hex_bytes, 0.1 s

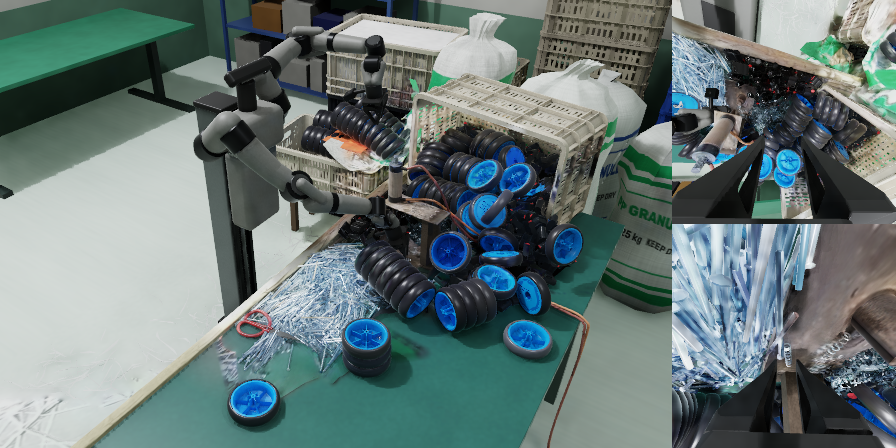R 235 1245 1628, 38 93 -2, 34 -12 93, 23. L 146 863 1916, 17 98 9, 32 -14 94, 44. Camera 1287, 0 56 83, 100 0 0

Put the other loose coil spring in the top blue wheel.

8047FF807800800800BBD80080080080080080081D
